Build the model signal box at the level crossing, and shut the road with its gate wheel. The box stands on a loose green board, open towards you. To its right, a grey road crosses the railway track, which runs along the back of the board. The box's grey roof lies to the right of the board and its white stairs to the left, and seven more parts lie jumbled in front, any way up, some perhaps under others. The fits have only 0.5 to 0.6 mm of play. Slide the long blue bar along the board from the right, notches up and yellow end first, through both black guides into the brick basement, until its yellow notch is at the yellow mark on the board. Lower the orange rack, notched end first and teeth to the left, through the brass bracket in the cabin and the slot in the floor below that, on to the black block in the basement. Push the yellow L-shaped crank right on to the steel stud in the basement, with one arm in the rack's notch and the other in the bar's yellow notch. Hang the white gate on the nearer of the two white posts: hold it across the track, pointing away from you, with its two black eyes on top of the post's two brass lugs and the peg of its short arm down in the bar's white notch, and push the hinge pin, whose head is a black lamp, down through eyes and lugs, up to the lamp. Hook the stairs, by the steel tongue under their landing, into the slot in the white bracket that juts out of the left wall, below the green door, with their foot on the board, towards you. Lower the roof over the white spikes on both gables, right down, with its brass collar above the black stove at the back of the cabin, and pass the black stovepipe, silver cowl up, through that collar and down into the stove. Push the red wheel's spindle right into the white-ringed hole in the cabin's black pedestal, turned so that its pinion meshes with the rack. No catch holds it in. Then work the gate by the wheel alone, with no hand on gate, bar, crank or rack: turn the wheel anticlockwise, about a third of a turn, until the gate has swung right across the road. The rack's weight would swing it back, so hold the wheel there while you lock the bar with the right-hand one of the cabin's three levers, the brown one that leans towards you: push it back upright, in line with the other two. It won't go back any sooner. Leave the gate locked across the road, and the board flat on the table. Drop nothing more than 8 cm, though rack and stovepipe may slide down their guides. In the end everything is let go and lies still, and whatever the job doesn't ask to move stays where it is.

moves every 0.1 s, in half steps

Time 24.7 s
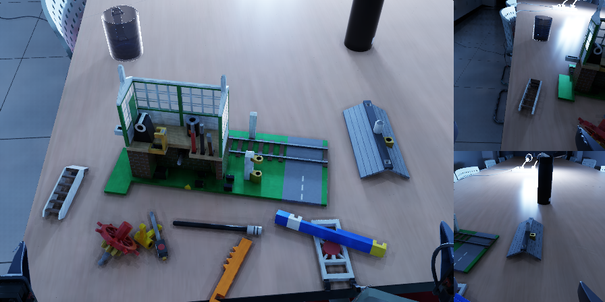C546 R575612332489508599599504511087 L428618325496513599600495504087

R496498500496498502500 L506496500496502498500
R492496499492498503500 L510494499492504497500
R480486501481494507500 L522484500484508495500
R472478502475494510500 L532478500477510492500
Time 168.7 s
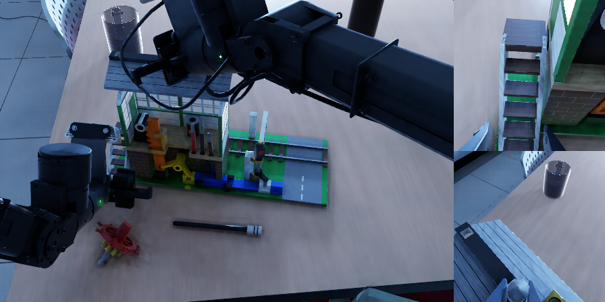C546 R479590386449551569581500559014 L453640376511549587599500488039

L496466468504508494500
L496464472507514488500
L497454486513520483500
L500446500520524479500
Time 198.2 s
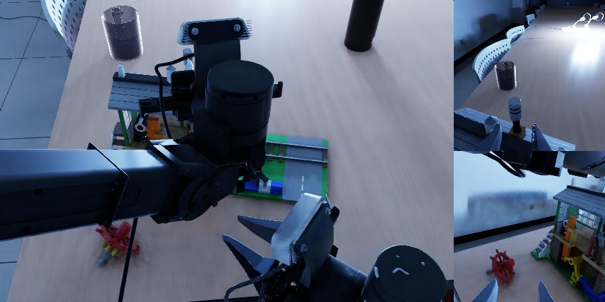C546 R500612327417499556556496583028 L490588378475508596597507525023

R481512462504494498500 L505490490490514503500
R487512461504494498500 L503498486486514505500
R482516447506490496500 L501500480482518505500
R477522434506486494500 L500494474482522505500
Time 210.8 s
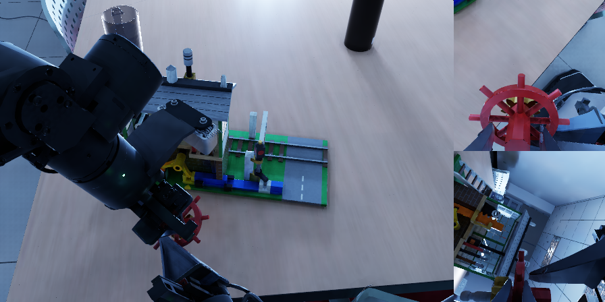C546 R482611324452497587464410477007 L484606327535591523569492428034

L504500502
L504498502
L504498502
L504498502
hold
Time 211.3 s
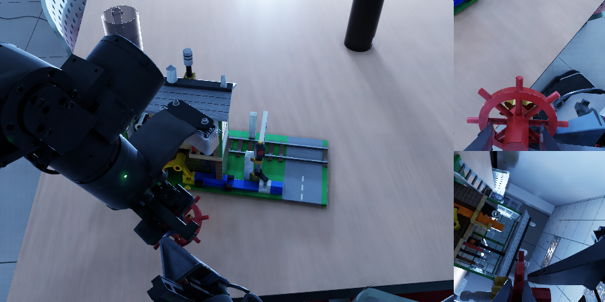C546 R482611324452497587464410477007 L484606327535591523569492428034

hold
hold
hold
L498500502500500500466
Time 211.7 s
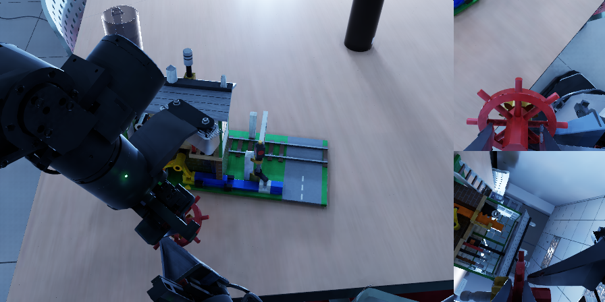C546 R482611324452497587464410477007 L484606327535591524569492428026

L498500502500500500466
L500500500500500500481
L500500500498500500485
L498500502498500500485
L500500500500500500485
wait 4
R500500500500500500519
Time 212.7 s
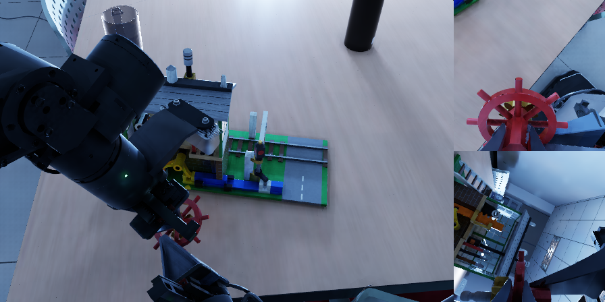C546 R482611324452497587464410477009 L484606327535591523569492428016

R500500500500500500519
R500502500500500500513
R500504500
R500504500
R500504500
R500504500
R505504492
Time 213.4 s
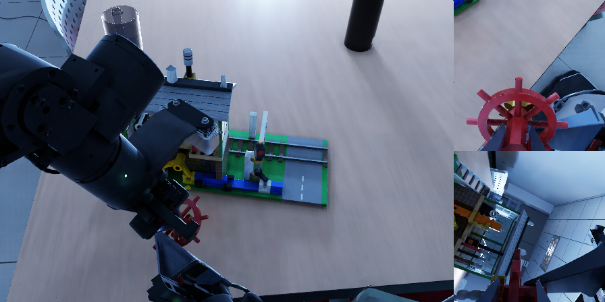C546 R482611324451496587465409477024 L484606328535591523569492428016

R509506485
R524500468
R535490454498502504500
R546474453495502510500 L502502504502500500490
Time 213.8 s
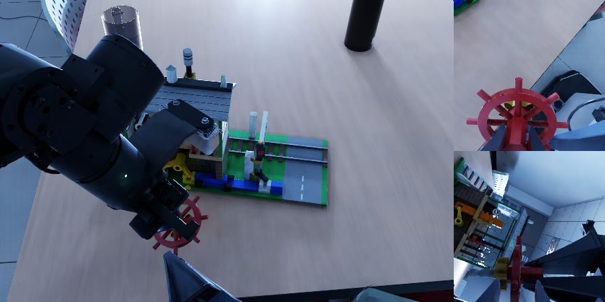C546 R486610317450497587465409477024 L484606328535591523569492428016

R551464458493500514500 L505504510506500500490
R544468469493500512500 L507504511508502499490
R546472475491500511500 L511506517514502497490
R554470478489500513500 L514508523518502497490
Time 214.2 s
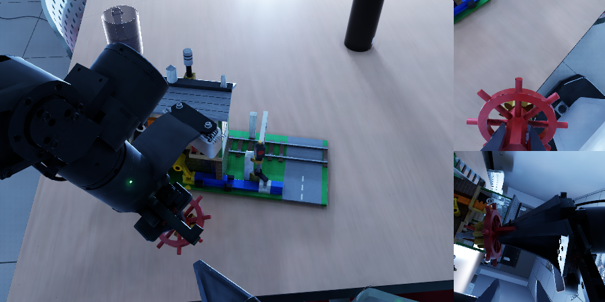C546 R495602310449496586474406480024 L485608330535589528569495428016

R558464476489500517500 L518506529524502498490
R564472477487498517500 L519508538528504496490
R568482479487498517500 L521508542531504494490
R563488483487498517500 L521506542531502494490
